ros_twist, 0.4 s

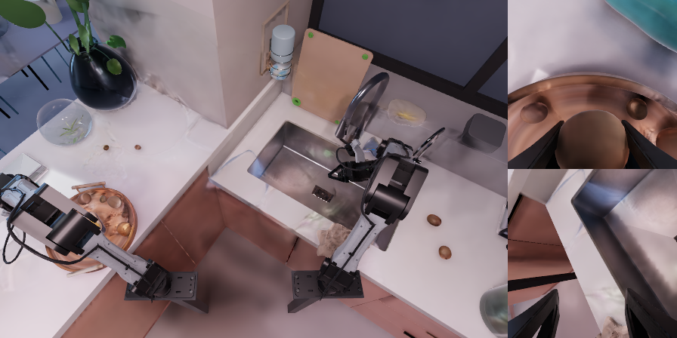R 353 -320 59, 23 67 -70, 33 -73 -59, 58. L 193 601 57, 2 18 -98, 100 -6 1, 46. Camera -135 -20 968, 49 -1 -87, -1 -100 1

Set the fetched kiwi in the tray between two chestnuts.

right_twist: {linear: {x: -0.018, y: -0.104, z: -0.023}, angular: {x: -0.28, y: -0.02, z: 0.15}}
right_gripper: {position: 0.058}
left_twist: {linear: {x: -0.001, y: 0.008, z: -0.040}, angular: {x: 0.00, y: 0.00, z: 0.00}}
left_gripper: {position: 0.003}
